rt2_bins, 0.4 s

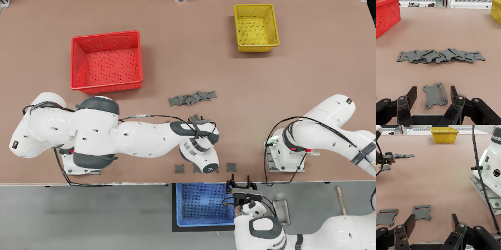R -180 -276 53, 81 -11 -57, -12 -99 3, 67. L 126 -65 28, 80 14 -58, 18 -98 0, 63. Camera -249 -21 1128, 30 0 -95, -1 -100 0

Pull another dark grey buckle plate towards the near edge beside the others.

0 121 128 128 128 128 128 58 128 128 123 128 128 128 65
